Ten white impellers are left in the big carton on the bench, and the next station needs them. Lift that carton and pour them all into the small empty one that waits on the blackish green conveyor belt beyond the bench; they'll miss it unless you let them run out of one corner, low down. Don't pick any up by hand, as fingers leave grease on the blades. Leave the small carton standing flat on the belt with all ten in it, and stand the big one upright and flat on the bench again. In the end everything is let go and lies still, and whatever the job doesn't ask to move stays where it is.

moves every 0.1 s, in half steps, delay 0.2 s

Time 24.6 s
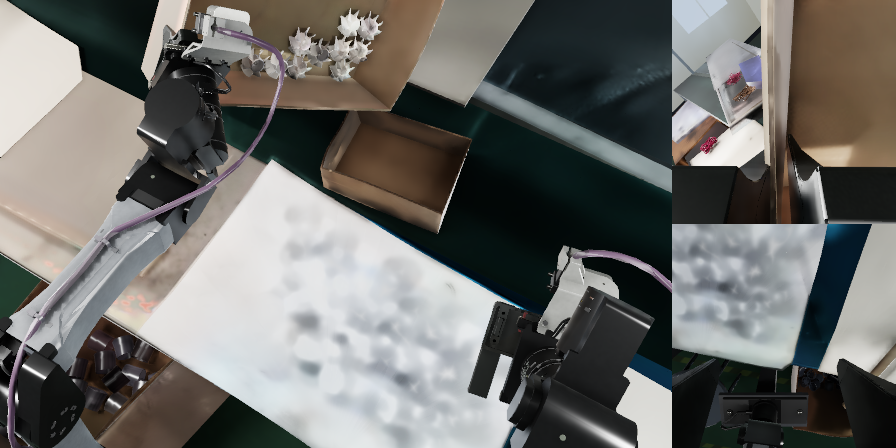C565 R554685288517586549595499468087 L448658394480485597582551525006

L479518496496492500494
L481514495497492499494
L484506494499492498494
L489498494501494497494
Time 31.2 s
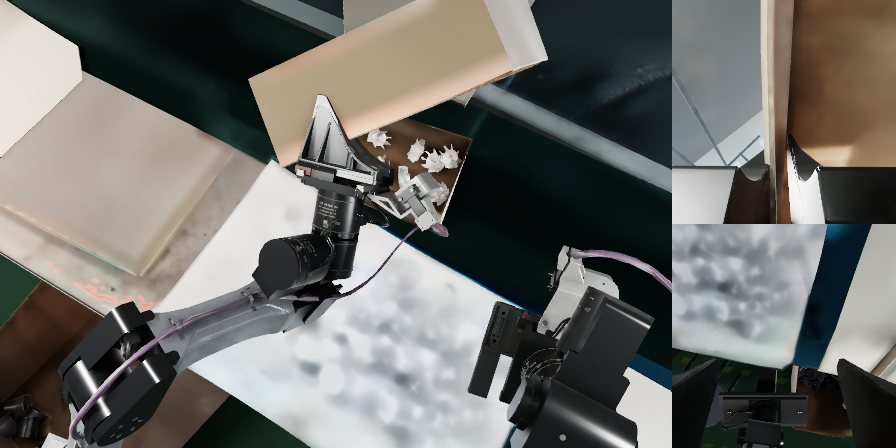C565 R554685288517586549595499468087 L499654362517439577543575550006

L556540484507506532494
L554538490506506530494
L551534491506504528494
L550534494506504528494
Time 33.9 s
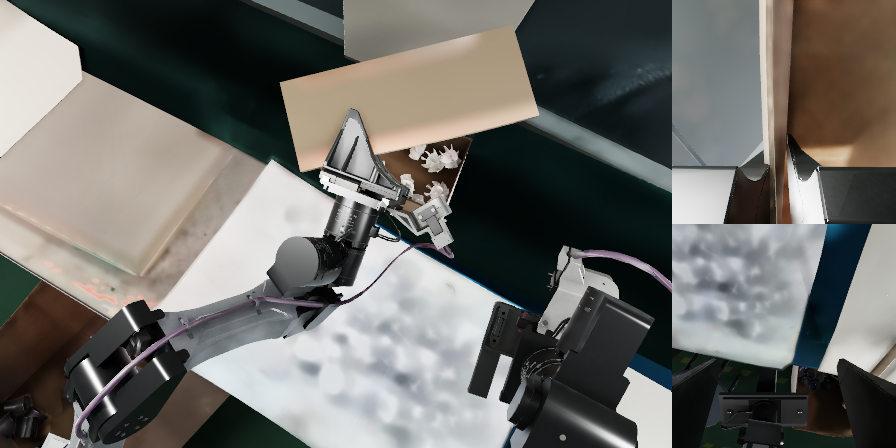C565 R554685288517586549595499468087 L506661367531450581528586542006

L427380497498498460494
L422382510483498461494
L402366510475496452494
L402372495489494450494
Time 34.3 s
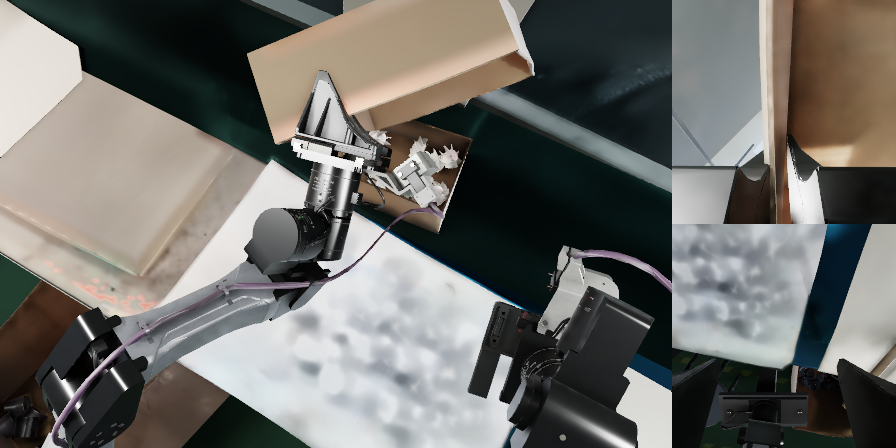C565 R554685288517586549595499468087 L498648370523456587535587534006

L416386477503494451494
L430404463495496454494
L435422461477496458494
L436444438468494455494
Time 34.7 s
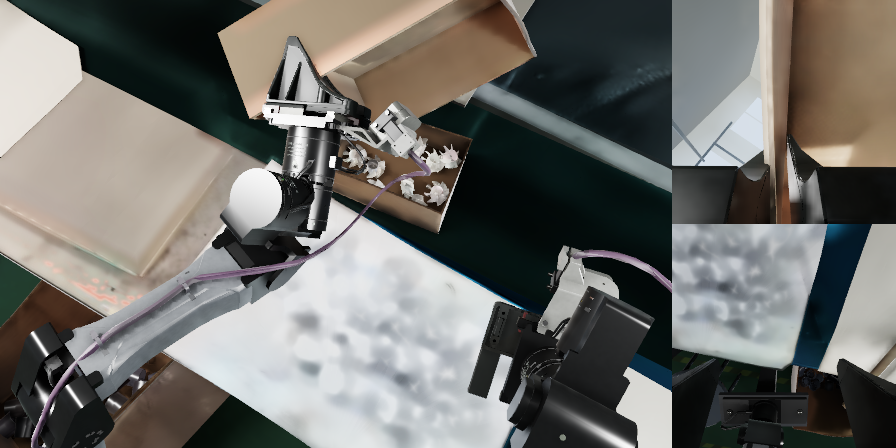C565 R554685288517586549595499468087 L490637370515458590546583531006

L437446410468494446494
L446460395473496442494
L451478397472494440494
L452486420479492446494
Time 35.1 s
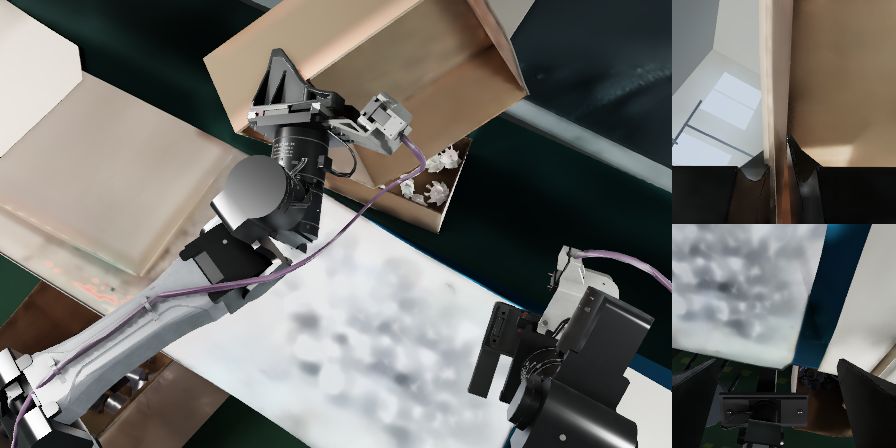C565 R554685288517586549595499468087 L487638362511481598549586511006

L457504431479488450494
L461518434475488452494
L464516437476490456494
L467514438479488450494
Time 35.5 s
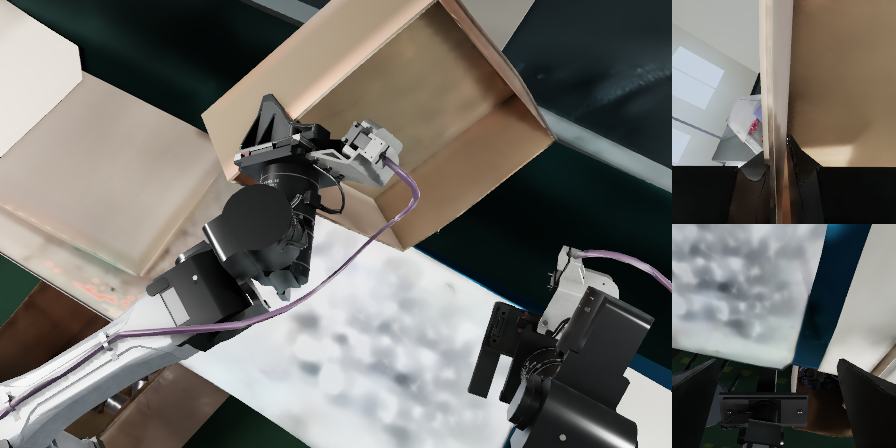C565 R554685288517586549595499468087 L484644351509497600557582497006

L466512436479486446494
L464504442481486447494
L469508444482484444494
L471516447480482443494
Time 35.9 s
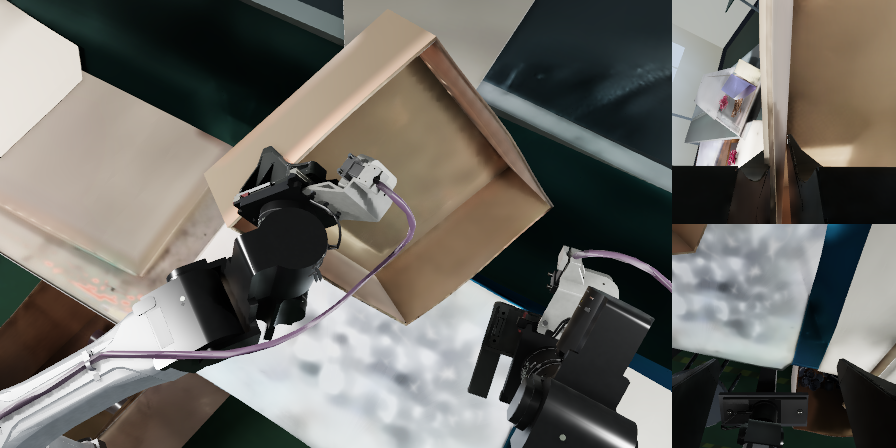C565 R554685288517586549595499468087 L483656341508518598561576481006

L474514450481484447494
L481520456481484447494
L487528455480484448494
L489524459481486451494
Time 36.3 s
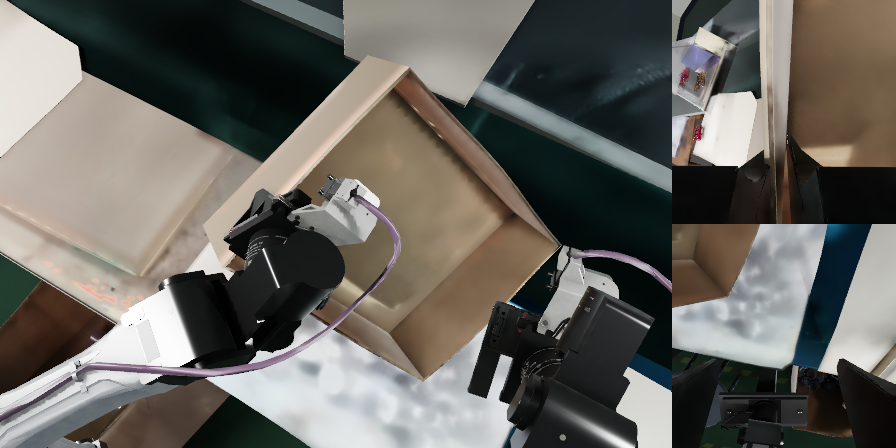C565 R554685288517586549595499468087 L481664335507532595569567473006

L493530459479486452494
L491540460476486456494
L489542464477488462494
L491556465475488467494
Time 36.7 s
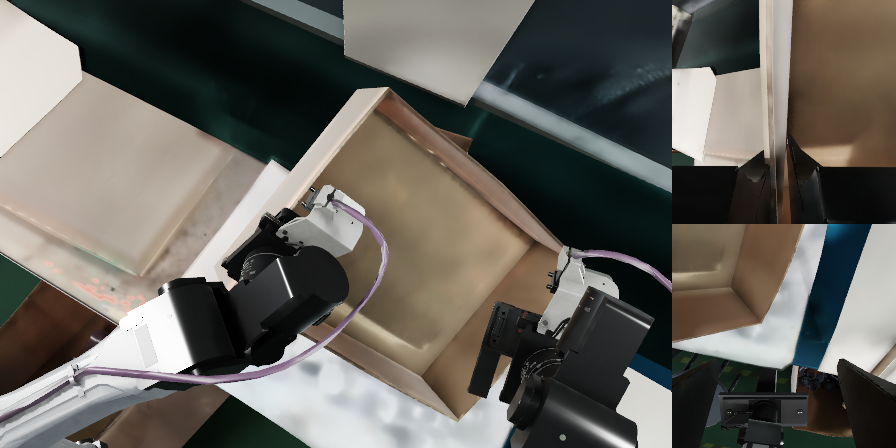C565 R554685288517586549595499468087 L480673329510545589578552465006

L492566466471488469494
L489564470473488473494
L490566472471490473494
L487568475471488473494
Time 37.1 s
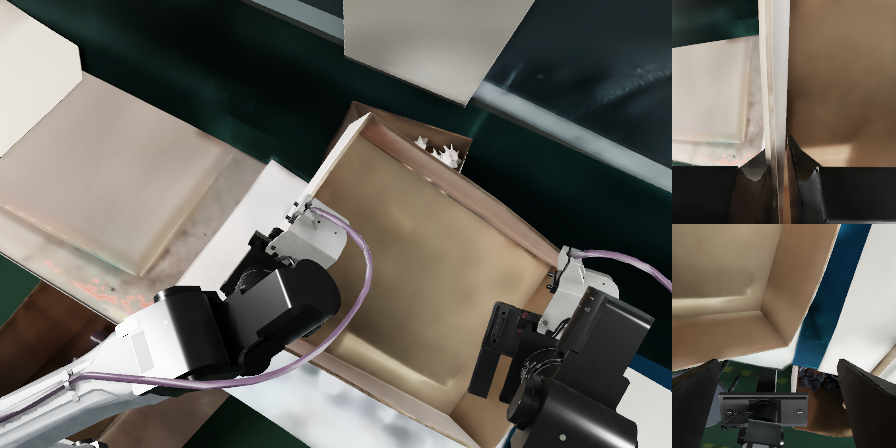C565 R554685288517586549595499468087 L481685323515557581582538458006

L489564479473488473494
L491568480472488475495
L494572481470488476495
L495576483468490477495
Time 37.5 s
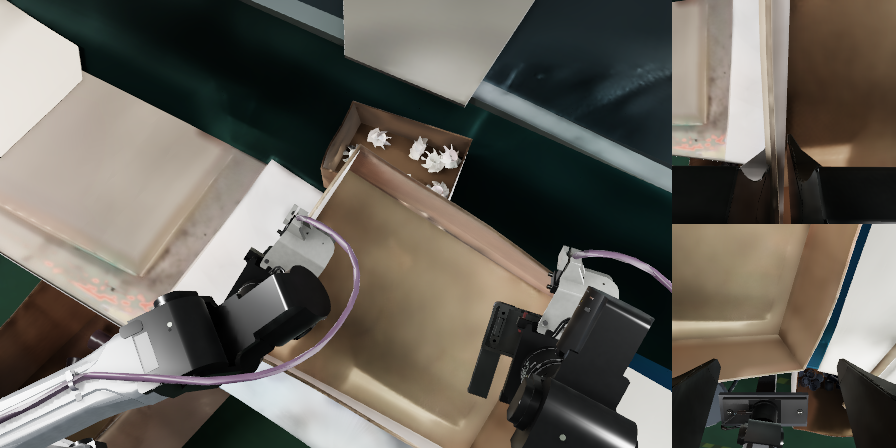C565 R554685288517586549595499468087 L480697320519568570585524453006

L495578483469490479495
L495578483469492479494
L497580482469492479495
L495556485477492482495
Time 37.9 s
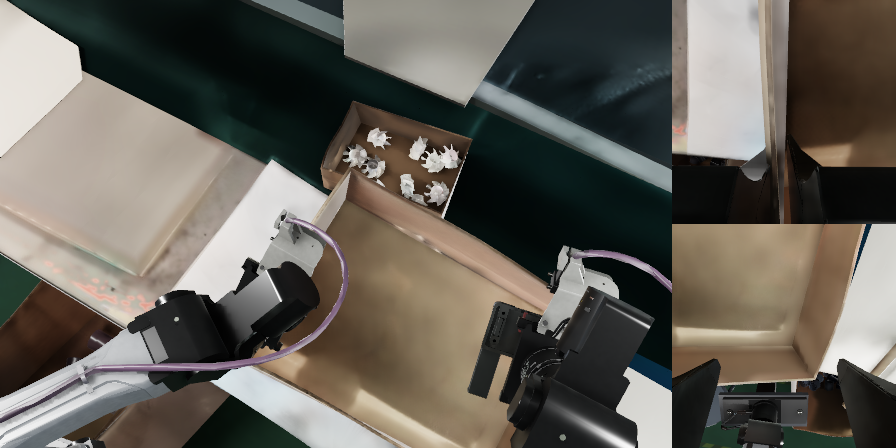C565 R554685288517586549595499468087 L480712318523577559587510452006

L496556486478492484495
L499560487479492483495
L500572489476492484495
L494558487480494489495
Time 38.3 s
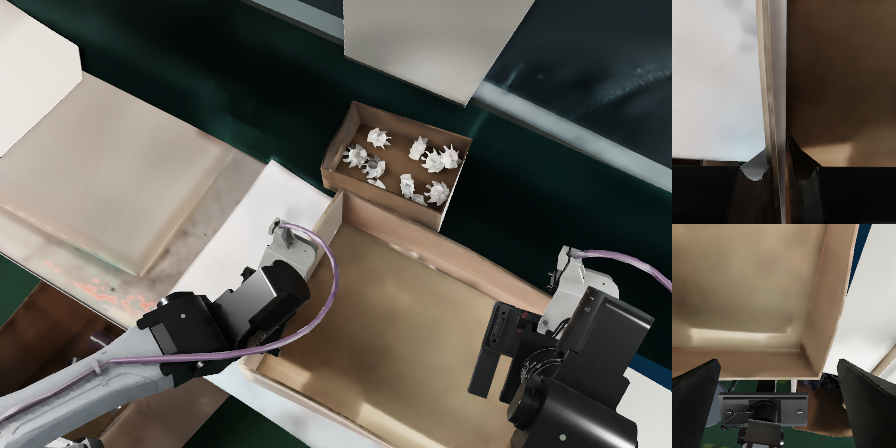C565 R554685288517586549595499468087 L480723317528581551588499453006

L497560488481494491495
L500564491483494490495
L499568492482494493495
L495562489483494496495
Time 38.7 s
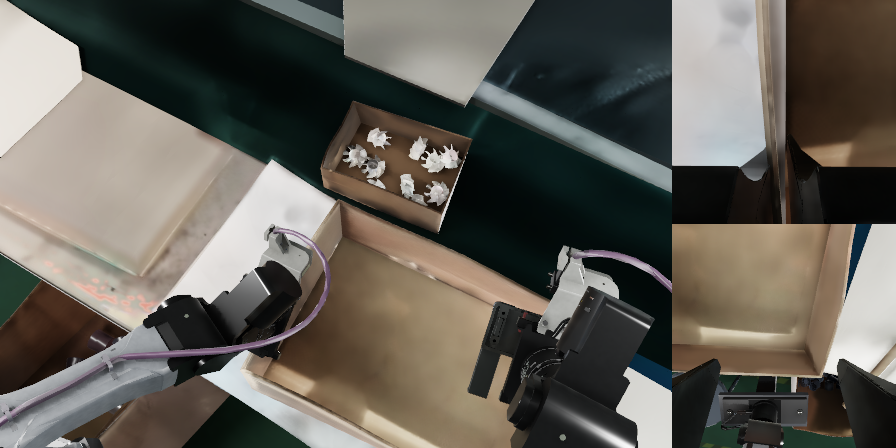C565 R554685288517586549595499468087 L480734317533583545588490453006

L495556489484494498495
L496548491486494497495
L497542493488494498495
L497538493488494498495
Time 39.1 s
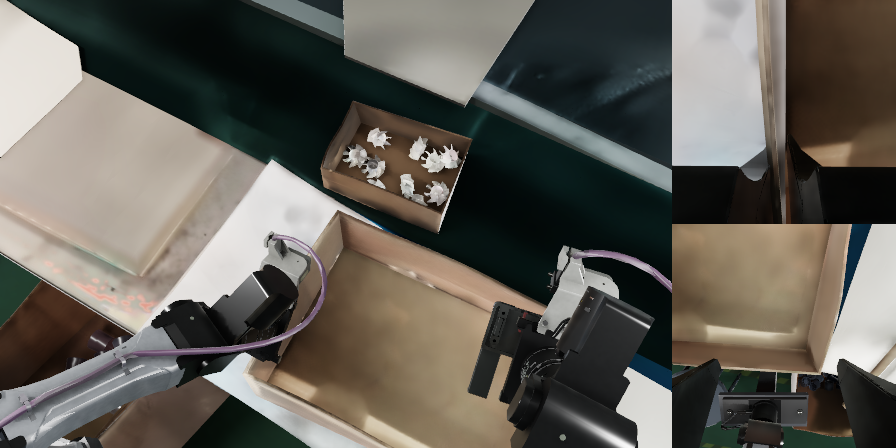C565 R554685288517586549595499468087 L480740316534584542588488453006

L494532492489494500495
L495530493491494500495
L496530495491494500495
L496532495491492500495
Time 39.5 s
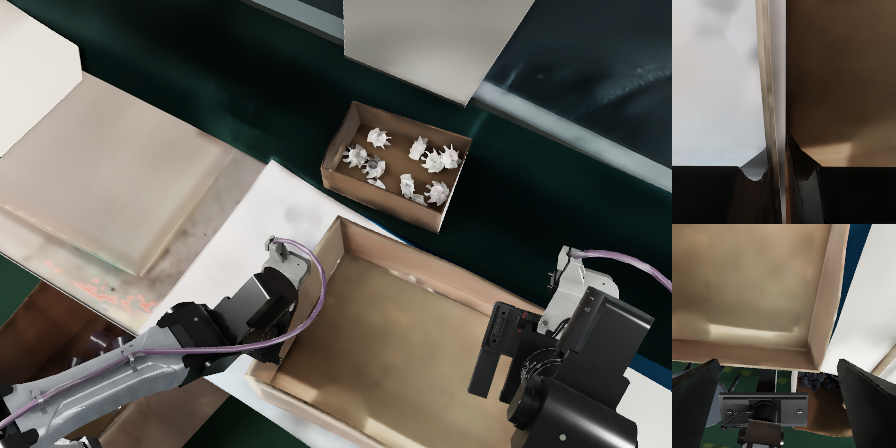C565 R554685288517586549595499468087 L480744316535584541587487453006

L495534493492492501495
L492528492492494501535
L491524493492494501535
L486522493492494506525
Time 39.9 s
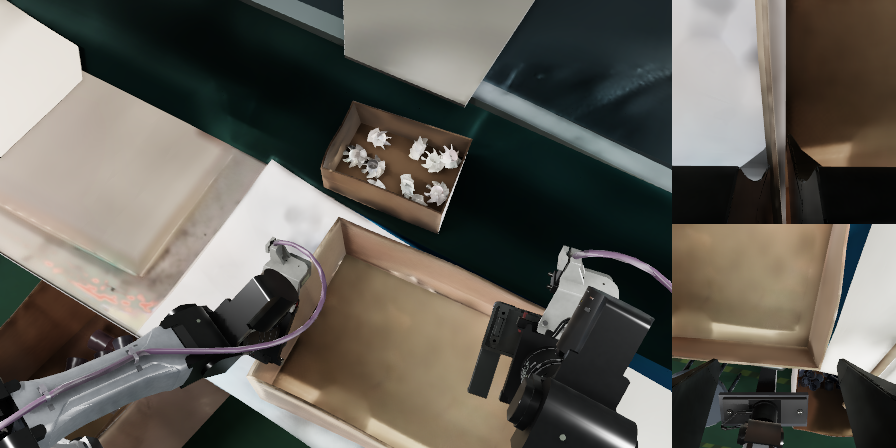C565 R554685288517586549595499468087 L481746317537584541587484454014

L479526492493494509500
L478526494493494509500
L478526494494494511500
L478526494494494511500
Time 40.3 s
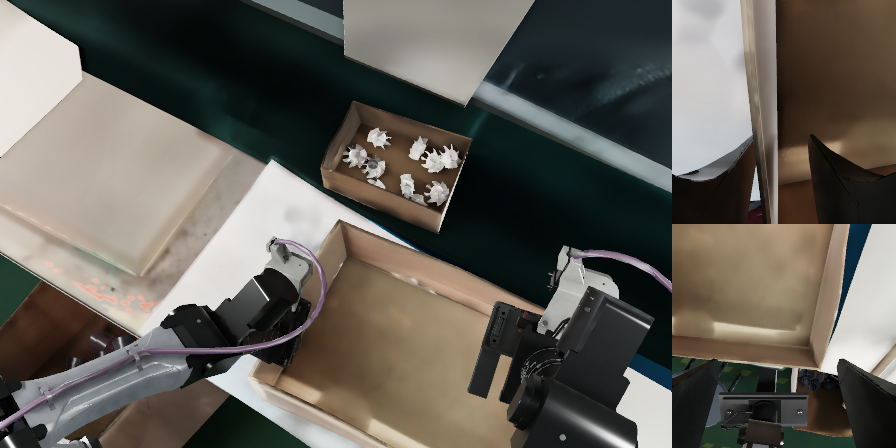C565 R554685288517586549595499468087 L482745316539583540587482454038

L481522495495496509500
L488514498498496505500
L492506501
L496502502
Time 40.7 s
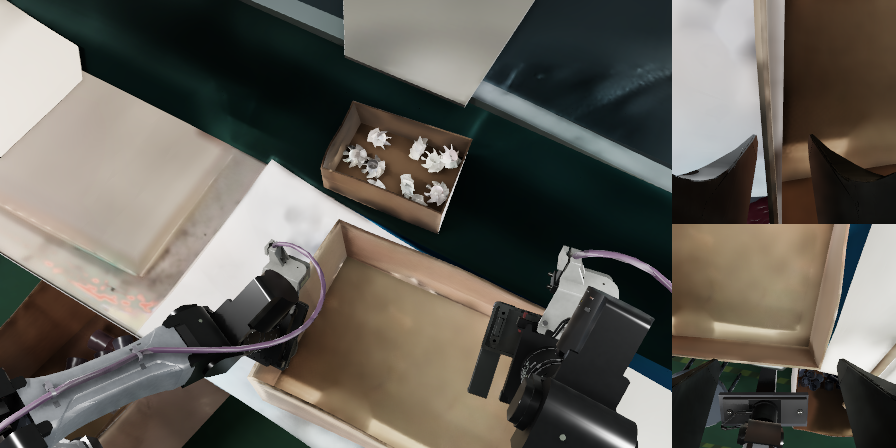C565 R554685288517586549595499468087 L480748315536586538588483456038

L496502502
hold
hold
hold
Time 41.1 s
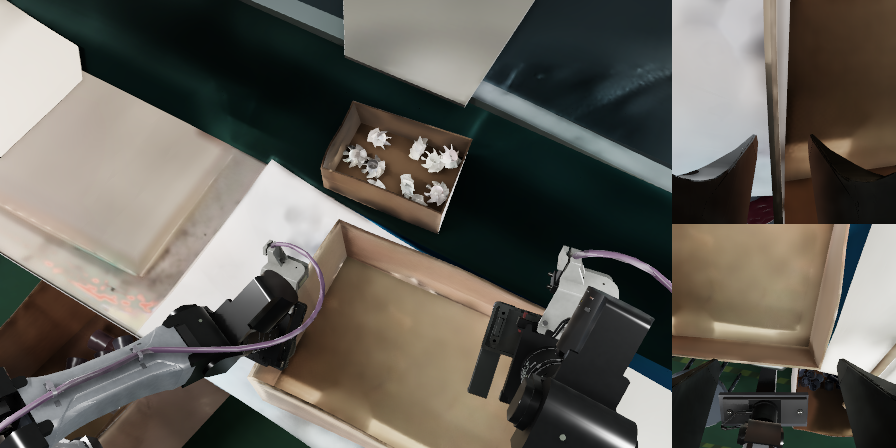C565 R554685288517586549595499468087 L480748315535586538589484457038

L498490501
L496480502
L493448505
L497414512505502496500
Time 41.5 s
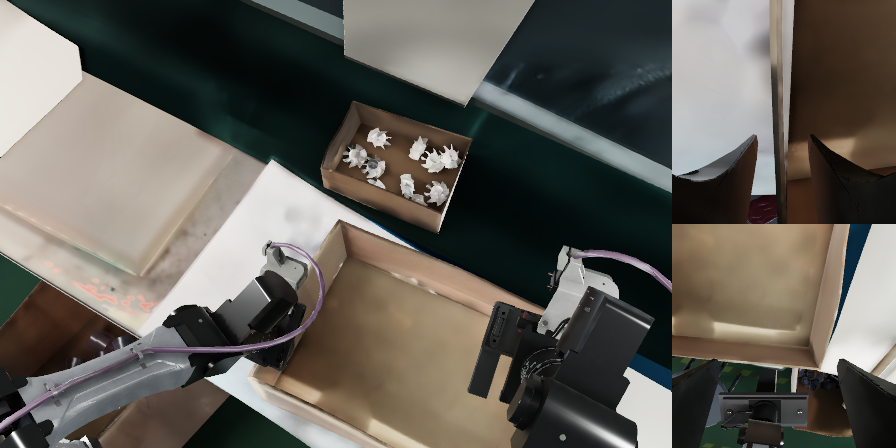C565 R554685288517586549595499468087 L478749315532587537589485457038

L501370522510502489500
L506342528514504483500
L496350521514504483500
L491366515513506484500
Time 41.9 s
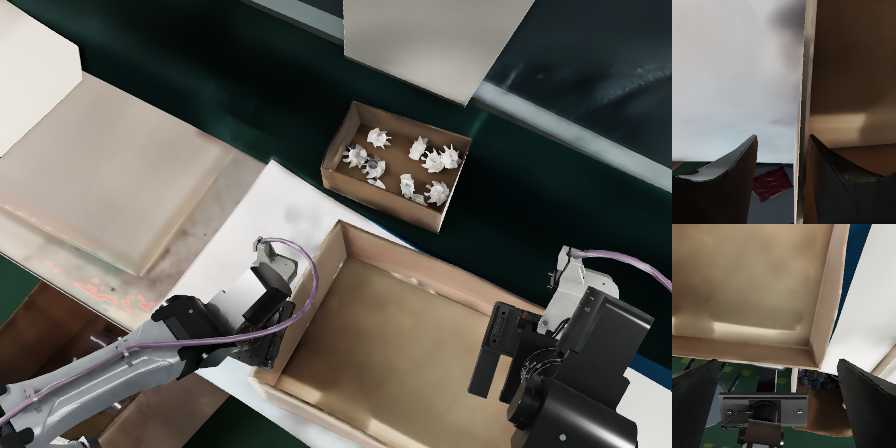C565 R554685288517586549595499468087 L473738314527590534591488460038

L492400506510508487500
L498422505510508487500
L506444504510510487500
L511454504508508488500
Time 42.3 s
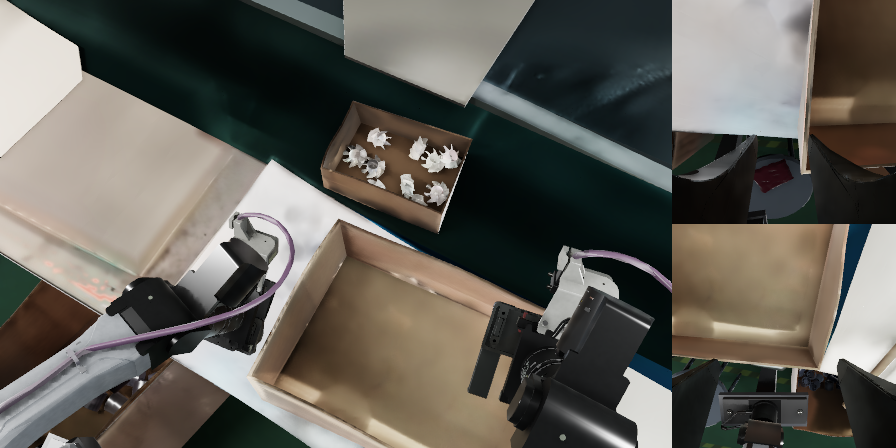C565 R554685288517586549595499468087 L469725315527589537591488461038

L515458504508508488500
L515460504508508488500
L515458504507508486500
L515458504507506486500
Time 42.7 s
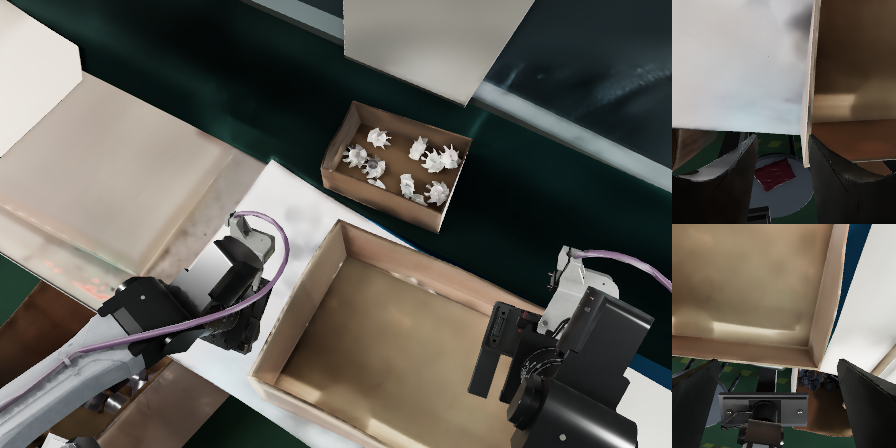C565 R554685288517586549595499468087 L468725315528589537591488460038

L512464503506506489500
L509480500504504494500
L504494500
hold
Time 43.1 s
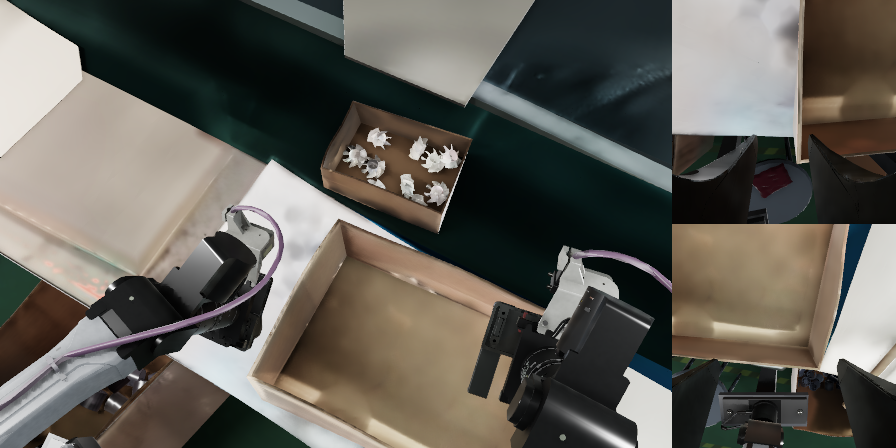C565 R554685288517586549595499468087 L470720316534586539589485457038

hold
hold
hold
hold
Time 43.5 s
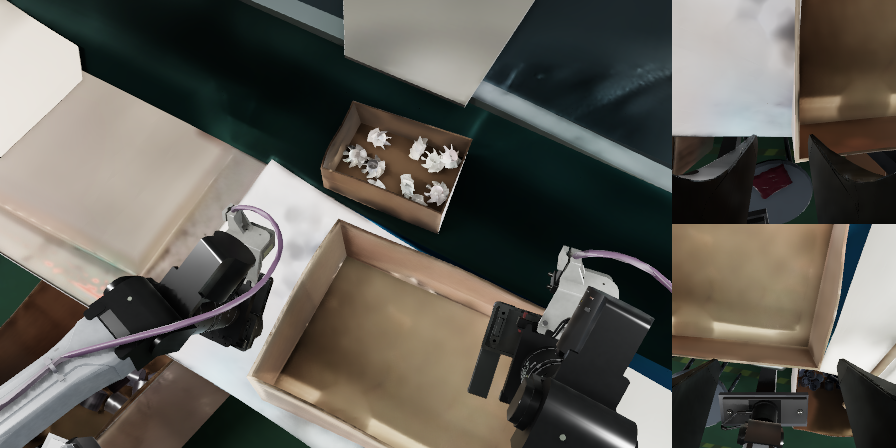C565 R554685288517586549595499468087 L470720315534586539589485457038

hold
hold
hold
hold
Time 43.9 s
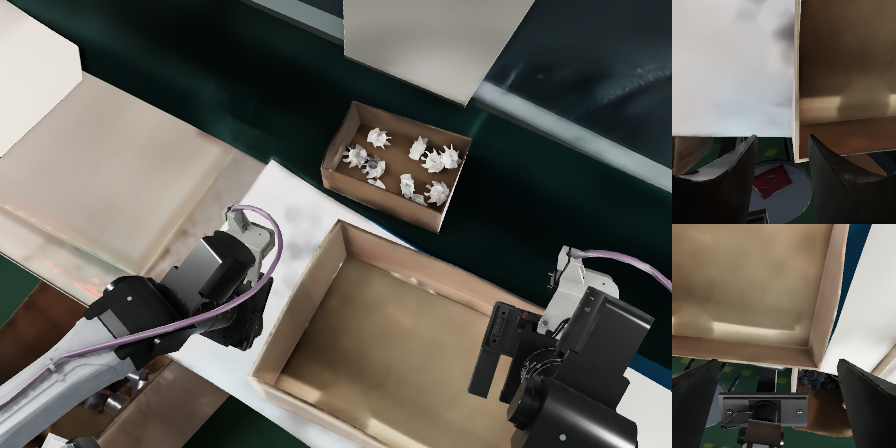C565 R554685288517586549595499468087 L470719315534586539589484457038

hold
hold
hold
hold
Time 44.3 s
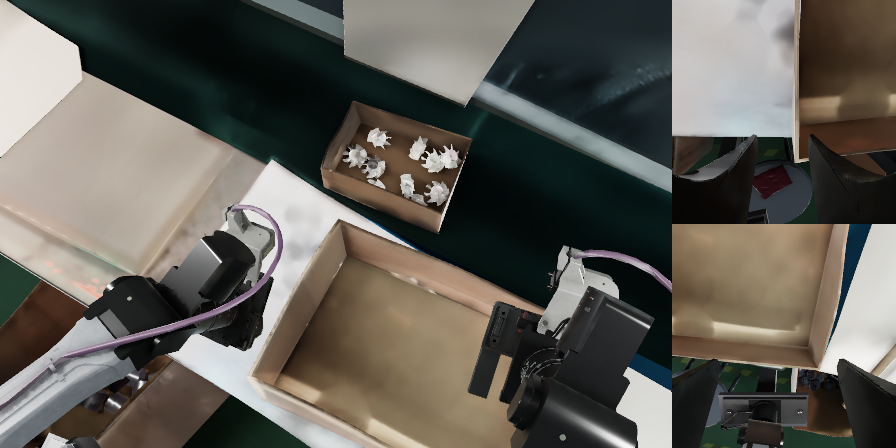C565 R554685288517586549595499468087 L470719315534586539589484457038

done
